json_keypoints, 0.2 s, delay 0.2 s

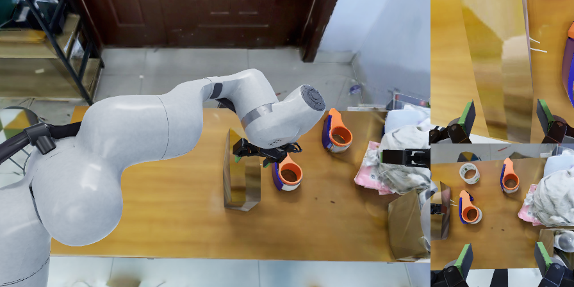R 348 -411 384, 46 2 -89, -1 -100 -3, 87. L 449 -112 127, 1 29 -96, -6 -96 -29, 88. Camera 69 -10 954, 47 1 -88, 2 -100 0
{"right": {"points": [292.3, -412.9, 489.8, 348.6, -357.5, 384.9, 347.4, -464.2, 382.2]}, "left": {"points": [448.5, -146.5, 241.6, 446.2, -163.2, 111.2, 452.5, -60.4, 142.2]}}

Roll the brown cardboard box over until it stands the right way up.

{"right": {"points": [293.6, -412.3, 492.6, 350.0, -356.6, 387.7, 348.2, -464.1, 384.8]}, "left": {"points": [453.2, -153.6, 238.4, 451.6, -167.2, 107.6, 457.9, -65.2, 141.2]}}
